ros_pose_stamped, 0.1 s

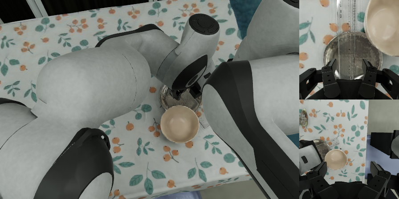R 326 -255 305, -2 -1 -100, -100 -2 2, 85. L 496 -218 50, -3 2 -100, -38 92 3, 52. Camera 132 -35 866, 40 -7 -91, -18 -98 0
right_pose: {position: {x: 0.3258, y: -0.2552, z: 0.3052}, orientation: {x: 0.714, y: -0.700, z: -0.003, w: 0.012}}
right_gripper: {position: 0.0849}
left_pose: {position: {x: 0.4957, y: -0.2181, z: 0.0501}, orientation: {x: 0.194, y: -0.981, z: -0.011, w: 0.011}}
left_gripper: {position: 0.0521}

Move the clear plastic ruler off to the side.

left_pose: {position: {x: 0.5014, y: -0.2210, z: 0.0393}, orientation: {x: 0.194, y: -0.981, z: -0.001, w: 0.000}}
left_gripper: {position: 0.0520}
